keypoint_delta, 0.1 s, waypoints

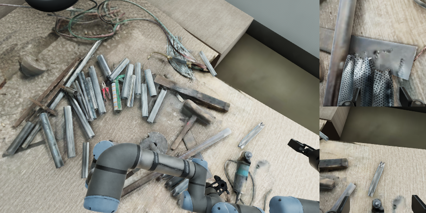R 552 713 84, 22 86 46, 89 1 -45, 87. L 240 1136 -53, -3 92 39, 59 33 -73, 59. Camera 1258, 0 95 33, 100 0 0

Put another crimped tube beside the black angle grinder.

L423511430468495528480478516
